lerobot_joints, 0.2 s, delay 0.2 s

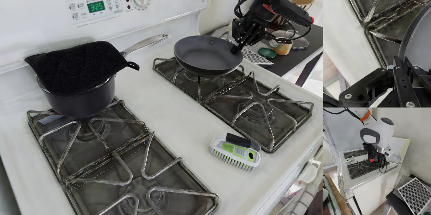R joints 5 3 -28 -138 40 142 -16, 490 -146 73, 24 30 -92, 59 71 39, 8. Camera 332 509 420, 39 -60 -69, -82 -57 3
{"j1.pos": 5.3, "j2.pos": 3.4, "j3.pos": -28.4, "j4.pos": -138.4, "j5.pos": 40.4, "j6.pos": 141.7, "j7.pos": -15.6, "grip.pos": 9}

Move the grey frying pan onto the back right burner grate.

{"j1.pos": 5.5, "j2.pos": 5.0, "j3.pos": -27.8, "j4.pos": -136.7, "j5.pos": 41.6, "j6.pos": 141.6, "j7.pos": -16.0, "grip.pos": 0}
